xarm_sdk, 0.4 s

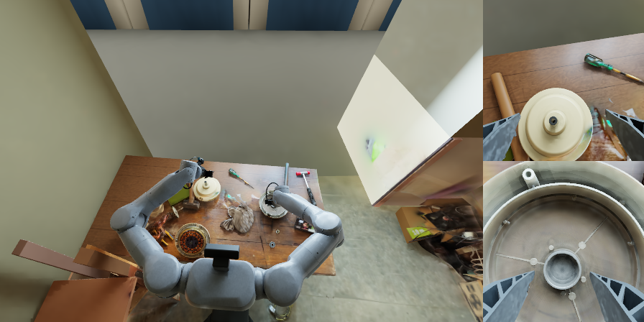R 489 -254 29, 25 2 -97, 9 -100 0, 53. L 557 181 246, 56 -10 -82, -17 -98 1, 83. Camera -95 -62 1204, 62 3 -78, 6 -100 1
right.set_servo_cartesian([489.2, -254.3, 28.9, 179.9, -14.5, 4.9])
right.set_gripper_position(541)
left.set_servo_cartesian([557.0, 180.9, 246.4, 179.6, -34.6, -9.7])
left.set_gripper_position(849)

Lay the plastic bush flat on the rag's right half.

right.set_servo_cartesian([492.2, -253.8, 75.1, 180.1, -14.9, 4.8])
right.set_gripper_position(536)
left.set_gripper_position(850)
